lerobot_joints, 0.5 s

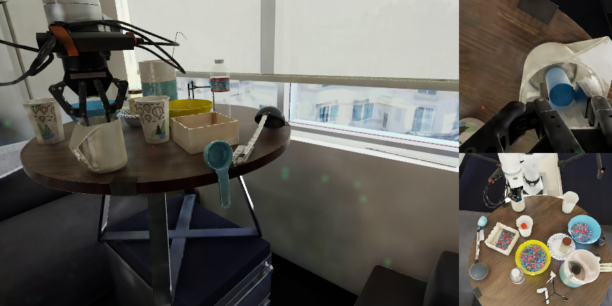R joints 19 -43 -27 -149 -19 110 -58, 342 -78 89, 0 1 -100, -89 45 0, 35. Camera 55 -603 234, 76 54 -36, 57 -82 -3
{"j1.pos": 18.7, "j2.pos": -42.7, "j3.pos": -27.4, "j4.pos": -149.3, "j5.pos": -18.7, "j6.pos": 109.9, "j7.pos": -58.4, "grip.pos": 40}

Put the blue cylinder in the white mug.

{"j1.pos": 19.0, "j2.pos": -42.1, "j3.pos": -27.9, "j4.pos": -148.9, "j5.pos": -19.7, "j6.pos": 110.0, "j7.pos": -58.6, "grip.pos": 40}
